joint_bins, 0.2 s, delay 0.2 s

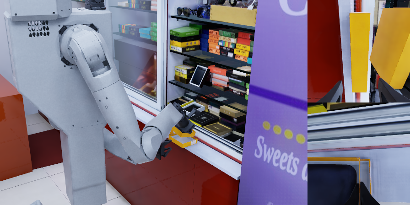R joints -19 -17 47 88 -67 -34 -44, 602 36 80, 60 23 -77, 12 -97 -19, 2. L joints -10 7 -33 -77 114 -39 34, 493 65 14, 98 19 -1, 0 1 100, 42. Torso joints -205. Base. Camera -342 -1431 883, 42 84 -34, 90 -44 0

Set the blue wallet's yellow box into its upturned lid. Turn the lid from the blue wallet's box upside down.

129 128 126 125 132 127 134 0 128 128 128 128 128 128 128 123 128 128 128 128
